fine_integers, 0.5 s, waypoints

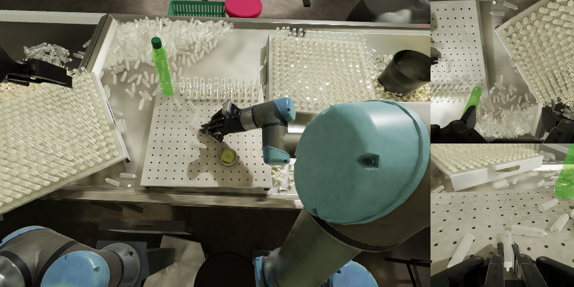R 471 48 71, 11 81 -58, 99 -13 0, 13. L 380 357 411, 48 -2 -88, 1 100 -2, 88. Camera 86 2 747, 43 1 -90, 3 -100 1
47122,4781,7105,-17714,-15488,-9210,1264,37995,35701,41089,128,26446,-257,8751

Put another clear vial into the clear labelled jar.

46771,2056,13549,-17739,-15476,-9224,0,37995,35701,41090,128,26446,-257,8756
